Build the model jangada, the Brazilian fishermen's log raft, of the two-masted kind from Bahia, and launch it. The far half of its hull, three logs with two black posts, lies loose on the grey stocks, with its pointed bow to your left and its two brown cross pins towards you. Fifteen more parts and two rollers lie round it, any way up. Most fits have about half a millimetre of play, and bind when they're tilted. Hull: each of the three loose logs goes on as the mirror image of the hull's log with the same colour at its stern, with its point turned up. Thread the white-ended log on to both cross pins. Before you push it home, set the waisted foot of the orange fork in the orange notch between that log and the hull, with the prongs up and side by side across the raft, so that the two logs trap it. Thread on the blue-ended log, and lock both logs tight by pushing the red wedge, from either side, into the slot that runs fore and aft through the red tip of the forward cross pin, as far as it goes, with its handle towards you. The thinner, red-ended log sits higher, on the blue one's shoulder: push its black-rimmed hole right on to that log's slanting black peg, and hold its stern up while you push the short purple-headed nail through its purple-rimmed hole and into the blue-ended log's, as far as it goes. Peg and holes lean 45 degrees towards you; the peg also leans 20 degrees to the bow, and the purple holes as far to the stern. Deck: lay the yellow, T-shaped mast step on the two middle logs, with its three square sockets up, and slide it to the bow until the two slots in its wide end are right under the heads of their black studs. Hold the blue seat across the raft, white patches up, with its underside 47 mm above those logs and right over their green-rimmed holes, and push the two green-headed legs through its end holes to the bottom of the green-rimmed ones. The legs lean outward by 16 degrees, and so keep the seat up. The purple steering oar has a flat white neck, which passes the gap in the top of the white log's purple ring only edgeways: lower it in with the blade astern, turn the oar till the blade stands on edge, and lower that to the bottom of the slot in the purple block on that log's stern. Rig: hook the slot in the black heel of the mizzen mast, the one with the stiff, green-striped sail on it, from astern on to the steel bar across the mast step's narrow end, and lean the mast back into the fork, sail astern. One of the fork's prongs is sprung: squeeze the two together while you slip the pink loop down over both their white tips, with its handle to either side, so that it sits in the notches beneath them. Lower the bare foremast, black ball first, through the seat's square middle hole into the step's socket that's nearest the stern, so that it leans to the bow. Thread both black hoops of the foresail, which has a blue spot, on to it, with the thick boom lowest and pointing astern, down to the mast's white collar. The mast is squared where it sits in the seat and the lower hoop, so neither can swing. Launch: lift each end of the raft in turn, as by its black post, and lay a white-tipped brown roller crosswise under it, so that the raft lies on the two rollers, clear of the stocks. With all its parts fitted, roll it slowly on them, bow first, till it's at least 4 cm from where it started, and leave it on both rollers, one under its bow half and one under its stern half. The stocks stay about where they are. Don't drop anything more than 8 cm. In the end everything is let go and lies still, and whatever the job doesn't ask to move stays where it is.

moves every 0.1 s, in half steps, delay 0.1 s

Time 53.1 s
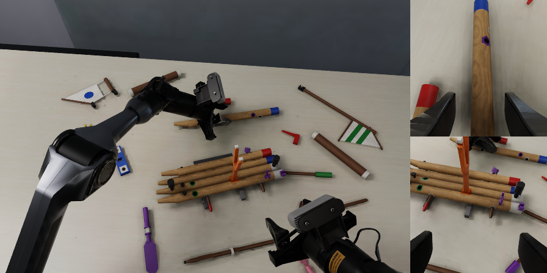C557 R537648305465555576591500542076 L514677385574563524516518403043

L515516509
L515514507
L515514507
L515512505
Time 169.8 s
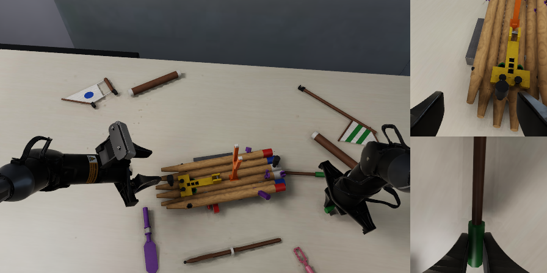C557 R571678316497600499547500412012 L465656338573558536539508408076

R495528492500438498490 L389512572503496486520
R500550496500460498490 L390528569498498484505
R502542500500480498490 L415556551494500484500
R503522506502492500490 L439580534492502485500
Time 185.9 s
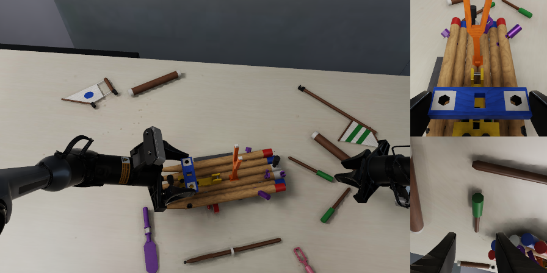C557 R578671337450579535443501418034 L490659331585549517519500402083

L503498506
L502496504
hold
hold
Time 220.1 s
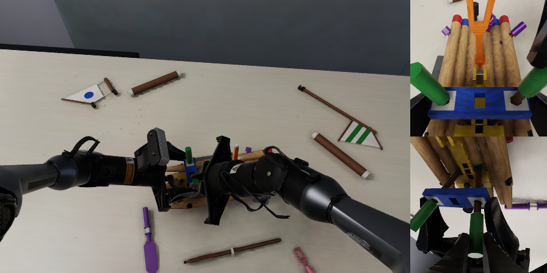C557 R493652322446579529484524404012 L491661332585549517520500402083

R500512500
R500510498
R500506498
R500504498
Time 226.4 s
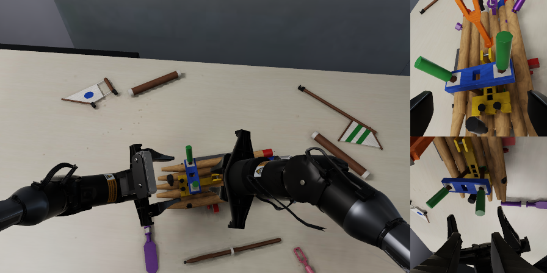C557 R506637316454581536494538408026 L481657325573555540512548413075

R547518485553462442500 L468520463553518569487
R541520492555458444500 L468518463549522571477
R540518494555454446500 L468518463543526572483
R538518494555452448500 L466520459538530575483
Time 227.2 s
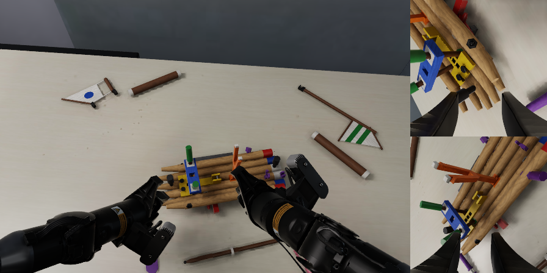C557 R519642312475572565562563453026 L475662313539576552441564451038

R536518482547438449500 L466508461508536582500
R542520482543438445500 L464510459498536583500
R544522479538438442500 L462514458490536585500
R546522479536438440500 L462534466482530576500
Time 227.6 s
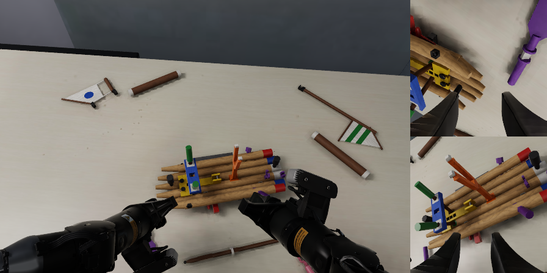C557 R526644310470561573589546499026 L471662306512586550409529472037

R546524479536440440500 L463552474473522567500
R546524477536444438500 L472542483478512544500
R546526475536446438500 L481522488488506525500
R530520481526464457500 L483506494495502513500
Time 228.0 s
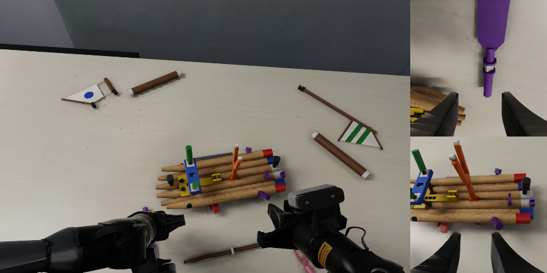C557 R533646307466557575594517529026 L469668304494591541402503480037

R513514489514478477500 L487502495497500508500
R502508496503492494500 L487502495499500506500
R500506496 L488502497499498506500
R500508496 L490502497
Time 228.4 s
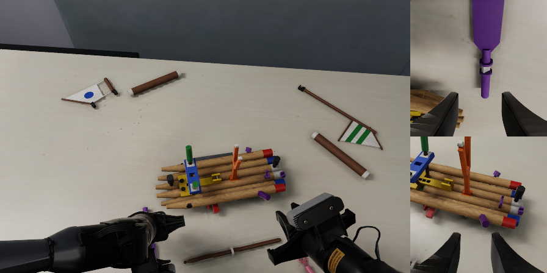C557 R536647306465555576591499542026 L468669303492591540402501480037

R502508496 L492502497
R502508496 L496502496
R500506498
hold
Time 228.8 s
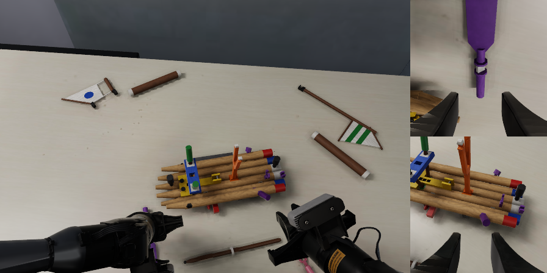C557 R536648305465555576591501542026 L467669303491591540402499479037

hold
hold
L496522502
L495542507500502500500
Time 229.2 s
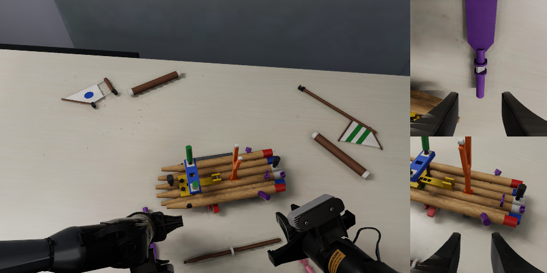C557 R536648305464555576591500542026 L467669303490591540402499479037

L496540504
L501538510
L501536512
L501534512
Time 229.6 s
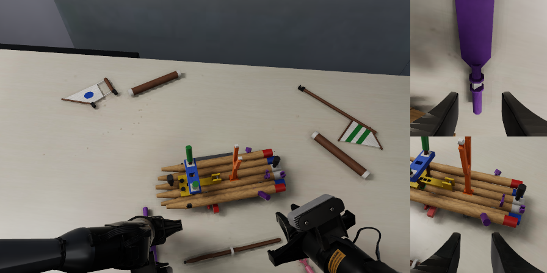C557 R536648305464555576591501542026 L466675303490592539402497480037

L499530510
L501526508
L501522508
L501522508
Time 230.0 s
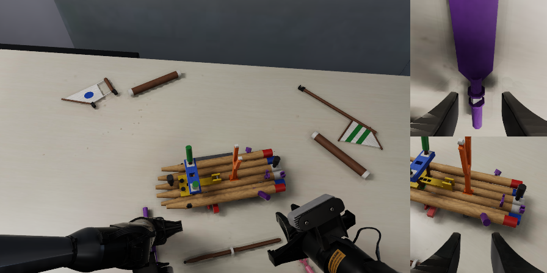C557 R536648305464555576591501542026 L466680304490592539402498480037

L501520508
L501518506
L502510504
L500506504
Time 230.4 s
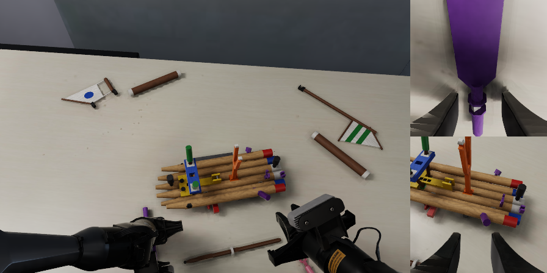C557 R536648305464555576591501542026 L466682305490591540402498480037

L500506502
L498506502
L500506502
L500506502
L500506502
L500506502
L498506500498500500463
L498506500498500500463
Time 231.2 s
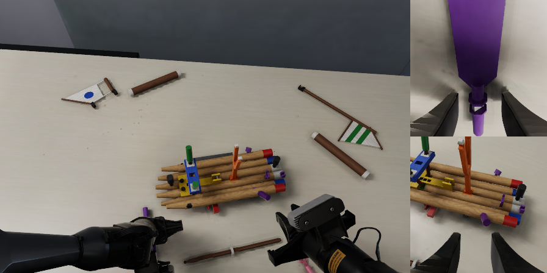C557 R536648305464555576591501542026 L467682306491591540402499480030

L496506500498500502478
L494504501498500502486
L494504501498500502486
L494504501498500502486
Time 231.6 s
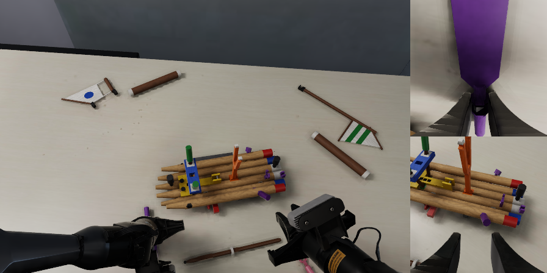C557 R536648305464555576591501542026 L467682306492591540402500481014

L496504498
L496504498
L496504498
L496504498
L496504498
L496504498
L496504498
L496504498
R496492500502500500500 L498496498500498500490
R492484503504500500500 L500486498502498498490
R476464496511494491500 L502460496500498496490
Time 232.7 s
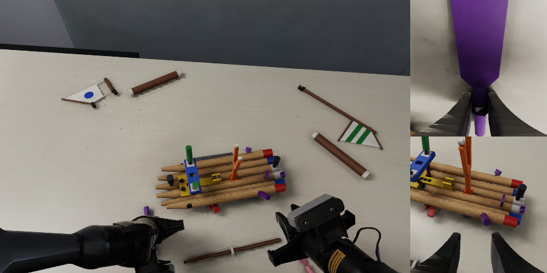C557 R536648305464555575590500543026 L467682306492591540402499481014

R461444492518490484500 L501434494
R455434490514488482500 L518416494495476474490
R459434490508492481500 L534412497491454455490
R467452491494494481500 L546418499486438441490
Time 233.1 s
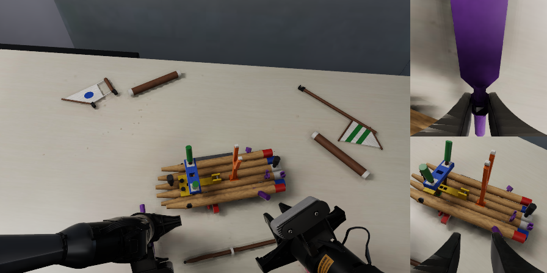C557 R528640303462552576586491550026 L467674305493593537403503474014

R471468489482496484500 L552422501483434435490
R475472490475498488500 L552424501479434436490
R475476490469498491500 L550424499477434436490
R475476488465494495500 L548426497476436438490
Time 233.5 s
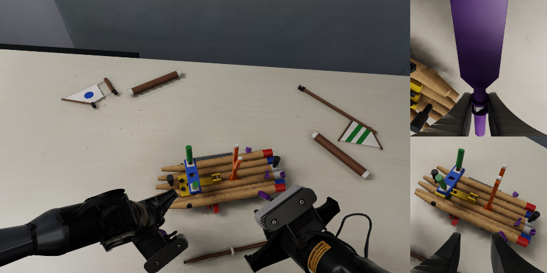C557 R522632301463562569584491553026 L473664305512596526428527436014

R473474487464490500500 L548426497474436438490
R472472485465486508500 L550424499472436439490
R470472485463484514500 L550420499470438439490
R468472485466480522500 L552414501468438437490
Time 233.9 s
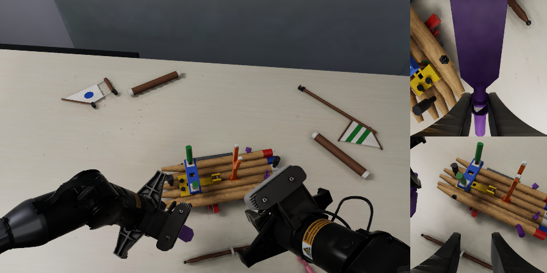C557 R518628299458572556582502558026 L478657305529594518460529413014

R464470484467476527500 L554410501467440435490
R462468484474472537500 L556406500463442433490
R460466484476470545500 L557402502463442433490
R453482493486476540500 L557398504459444434490
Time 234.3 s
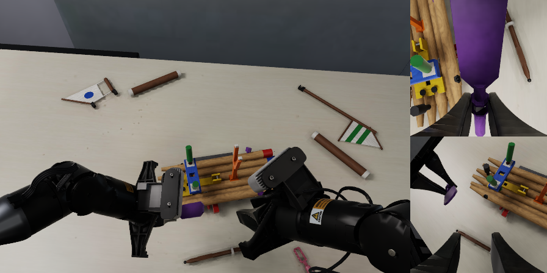C557 R513623296438570536570529565026 L485646304554583512504512401014

R444498500491482535500 L555396505459446434490
R460508502496490521500 L553394505455450432490
R480508504497494510500 L553392503453452432490
R492506503 L550394501449456435490
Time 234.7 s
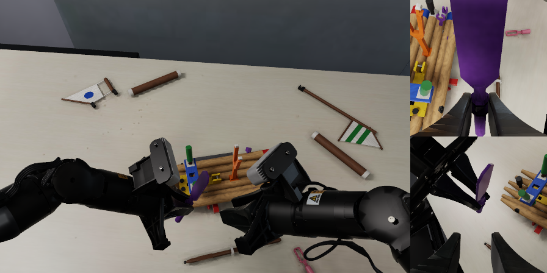C557 R506623297426561528560541569026 L493634305575565511531480407014

R496502500 L548396499445460435490
R496504500 L530422501463472453490
R498504500 L514448501483484474490
L504470500497492488490
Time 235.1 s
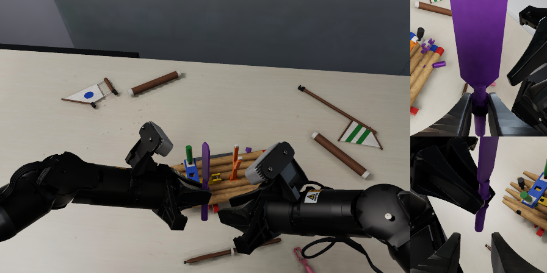C557 R506623297426561527559541569026 L499624305587547512537450422014

L500478500501496494490
L500478498503498494490
L500478496503498494490
L500482498
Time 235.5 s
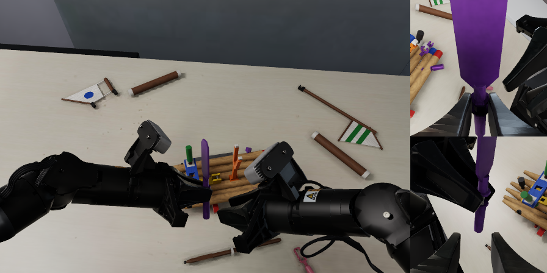C557 R506623297426561527559541569026 L499623305588546513538449422014

L500488498
L500494498
L502498500
hold
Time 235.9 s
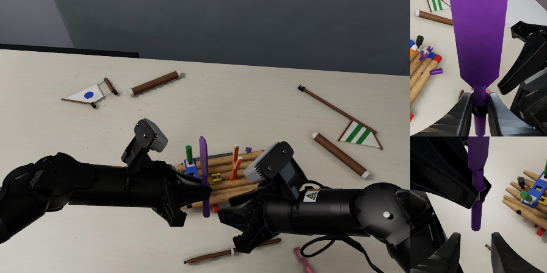C557 R506623297426561527559541569026 L499621305588545514538450422014

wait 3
R486510505500504498500
R473520509498506498500
R477518506
R479520510
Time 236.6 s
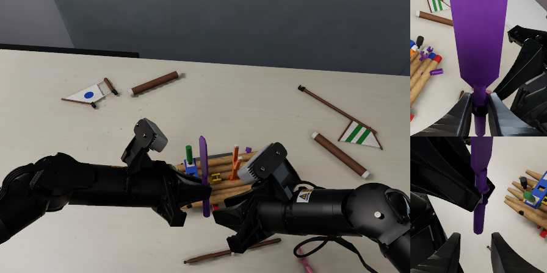C557 R503625297426562527560542568026 L499621305588544514538450422014

R481522510502502500500
R479524512
R485516508
R487512507
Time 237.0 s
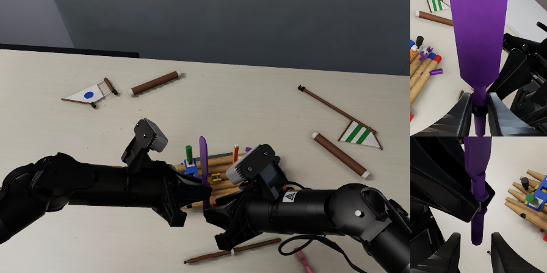C557 R500627298426562527560542568026 L499621305588544514538450422014

R488512505
R487514507
R487514507
R486514505
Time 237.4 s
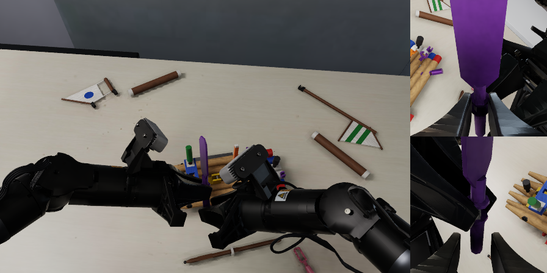C557 R498629300426562527560542568026 L499621305588544514538450422014

R490512505
R494508503
R496506502
R498504500
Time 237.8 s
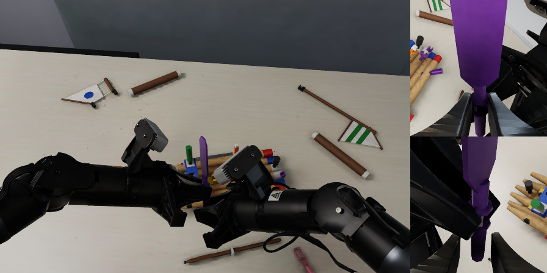C557 R496630300426561527560542568026 L499621305588545514538450422014

hold
hold
hold
R500504500502500498474
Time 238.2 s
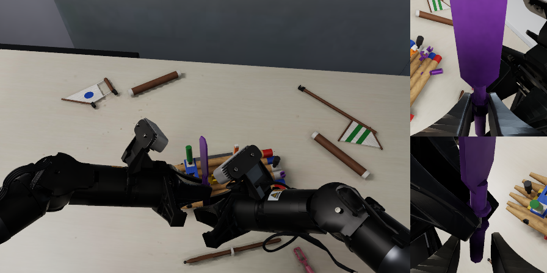C557 R496631300426561528560542568026 L499621305588545514538450422014

R502502500502500498473
R502500500502500498488
R500500500500500500490
R500500500500500500490
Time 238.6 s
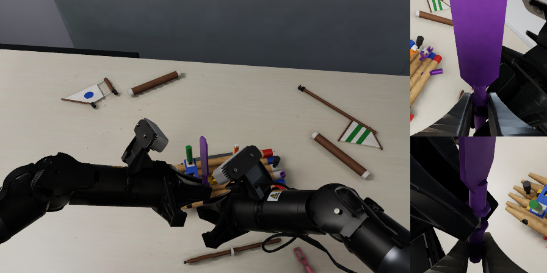C557 R496631300426562528561541568010 L499621305588545514538450422014

R500500500500500498490
hold
hold
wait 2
L500498500500500500514
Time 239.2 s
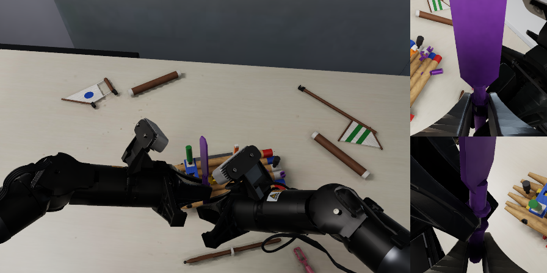C557 R496631300427562528561541568010 L499621305588545514538450422014

L500498498500500500514
L500500500500500500511
L498502498
hold
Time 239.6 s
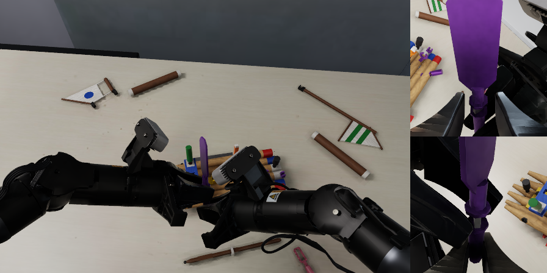C557 R496631300427563528561541568010 L499621305589544514537450422026

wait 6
R502498502496502500490 L495504494500502502500
R504496504494504501490 L493504487500506504500
R515510513474518501490 L472494485500506504500
R528524523456532498490 L454484485500506504500
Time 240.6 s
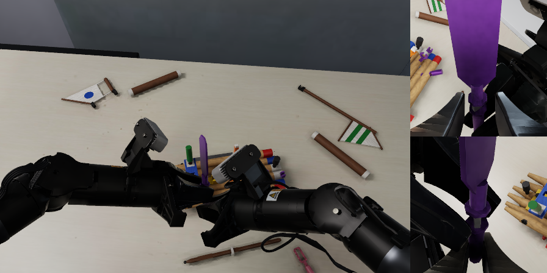C557 R496630301427562528562542567010 L499620305588545514537451422026

R539538532441546496490 L429496493507494509500
R546544534435552494490 L415516498514484515500
R548544535433558495490 L406556505523472524500
R550544533433558495490 L405588512531466529500
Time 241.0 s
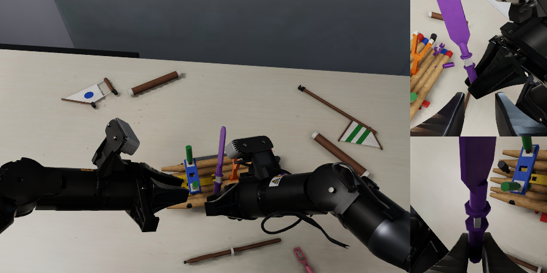C557 R503637307436573524577558528010 L486621303585549522545458421026

R550544533435560492490 L400606524538462534500
R548544533435560492490 L399608530540462534500
R548544533437562490490 L396606529540468534500
R547544531439564490490 L396604529542472534500
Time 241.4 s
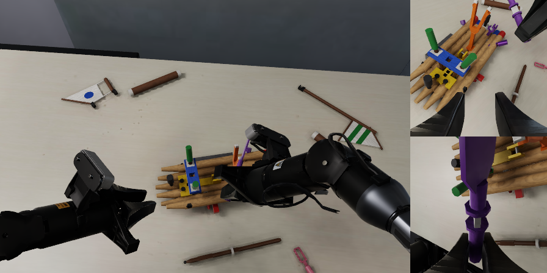C557 R510644313446582516580557481010 L469638306567556549566484427026

R549544531440564488490 L432568519529482525500
R549544531442566486490 L465530512518492514500
R549544531442566482490 L491502507509498505500
R551544531444568480490 L496500504
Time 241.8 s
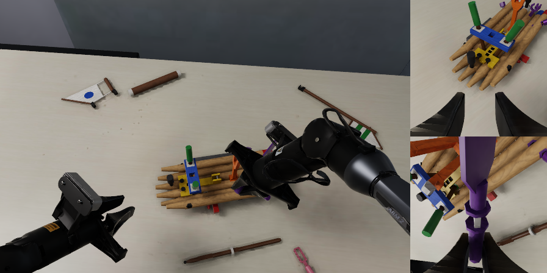C557 R516650318454589508571541443010 L461646308558555560572500431026

R554544533447570477490
R556542533449570475490
R554542535453572473490
R554544537455572470490
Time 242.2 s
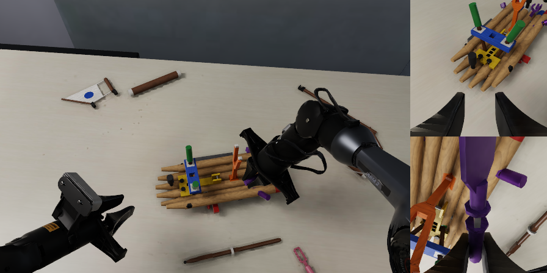C557 R523658326467594495542510410010 L460646308558555560572501430026

R529544545467554475490
R507542554478534484490
R500526536489516491490
R499514514493506495490
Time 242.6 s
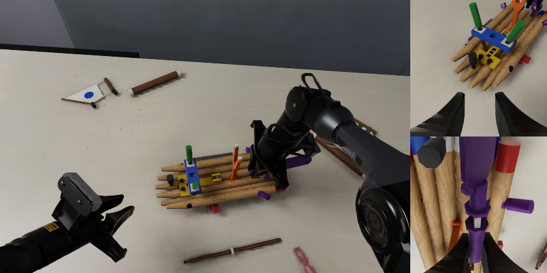C557 R526664334475596490520495402010 L460646308558555561572501431026

R504504496496502496490
R505500491496502496490
R507502491496502496490
R507502491
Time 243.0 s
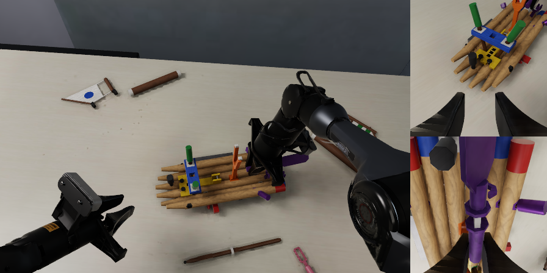C557 R525665335475596489519494402010 L460646308558555561572501431026

R505500493
R504500496
hold
hold
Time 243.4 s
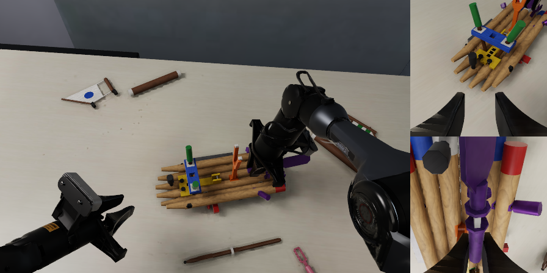C557 R526665334476596488519492402010 L460646308558555561572501431026

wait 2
R500506498
R500512498
R498516498502500500490
R496520498
R496516502
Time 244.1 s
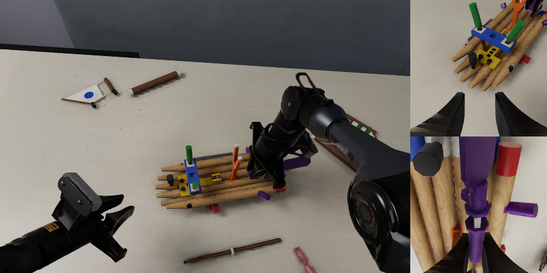C557 R526667333477596486519491402010 L460646308558555561572501431026

R498512504
R498508504
R498508504
R498506504
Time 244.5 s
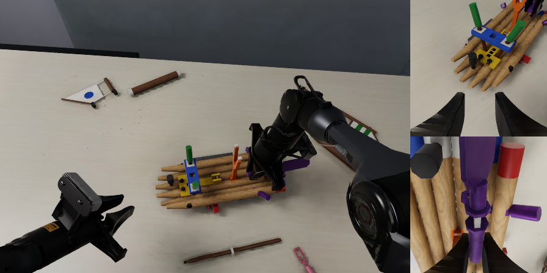C557 R526667333477596487518492402010 L460646308558555561572501431026

R498506504
R498504502
R500504502
hold
hold
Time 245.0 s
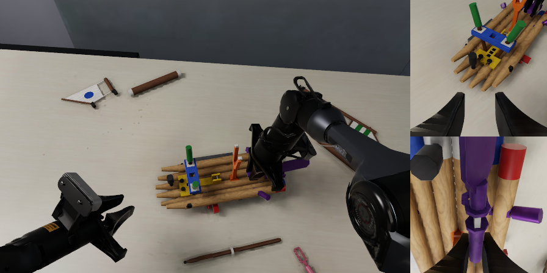C557 R526668333477597488518492402010 L460646308558555561572501431026

hold
hold
R498504500502500500490
R496508500504500502490
R496508500
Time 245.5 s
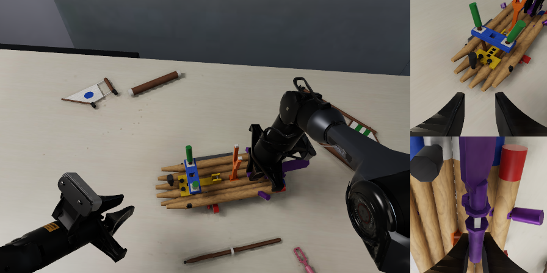C557 R526669333477597488519492402010 L460646308558555561572501431026

R496504502
R496502502
R496506500
R496510500
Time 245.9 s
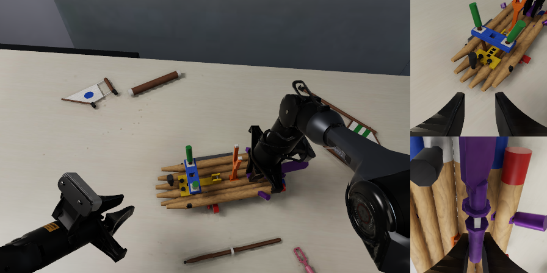C557 R526670333477597489519494402010 L460646308558555561572501431026

R496512500
R496512500
R496512498
R496512498
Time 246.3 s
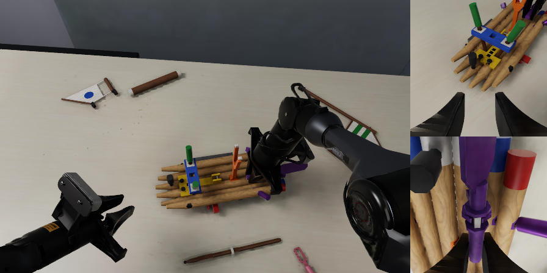C557 R526672333477597490519494402010 L460646308558555561572501431026

R498514498
R498510498
R498504498
hold
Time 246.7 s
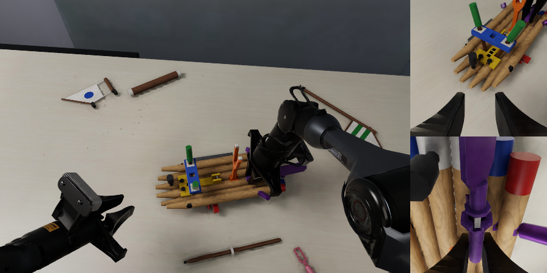C557 R526674333477597490519494402010 L460646308558555561572501431026

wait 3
R496496500
R496490502504500502490
R498486504506500501490
R497488506512500503490
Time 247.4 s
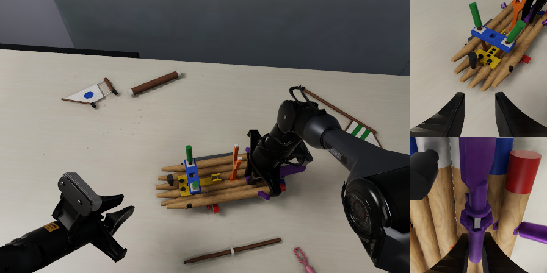C557 R526674333476597490519494402010 L460646308558555561572501431026

R496488504519498504490
R497488506524498504490
R499488506529498505490
R499488506529498505490
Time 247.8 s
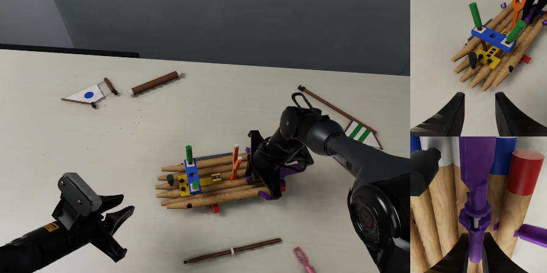C557 R525674333474597500520505402010 L460646308558555561572501431026

R499488506529498505490
R497488506529498505490
R497488506529498505490
R497488506529496505490
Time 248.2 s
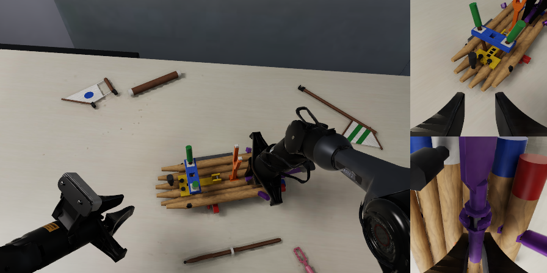C557 R525673334472595512520518404010 L460646308558555561572501431026

R499488506529496505490
R499488506529496505490
R499488506529498505490
R499488506527498505490
